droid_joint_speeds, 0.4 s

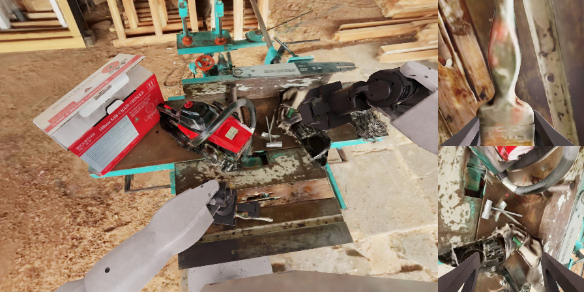R joints -18 -66 28 126 16 -27 64, 493 -238 310, 40 29 -87, 87 19 46, 59. L joints 10 32 -54 -113 -52 40 84, 309 5 51, -7 -18 -98, -96 29 1, 46. Torso joints -38. Base. Head -8 61. Camera 168 54 788, 47 -6 -88, -13 -99 0

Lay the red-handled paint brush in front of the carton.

[0.00, 0.00, 0.00, 0.00, 0.00, 0.00, 0.00, 0.33, 0.13, 0.14, 0.26, 0.12, 0.26, -0.30, 0.03, 0.99, 0.000, 0.000, 0.000, 0.000, 0.00, 0.00]
